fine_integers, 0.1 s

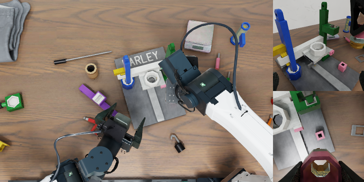R 279 -93 185, 35 -1 -94, -4 -100 -1, 40. L 206 60 190, 86 -47 -20, -48 -88 1, 90. Camera 22 38 925, 33 0 -95, 0 -100 0
27855,-9263,18486,30892,-662,5579,4006,20639,5979,18961,21452,-5316,17532,8990

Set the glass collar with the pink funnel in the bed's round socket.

29638,-6053,20470,30846,-704,6285,0,20640,5978,18963,21435,-5304,17541,9100
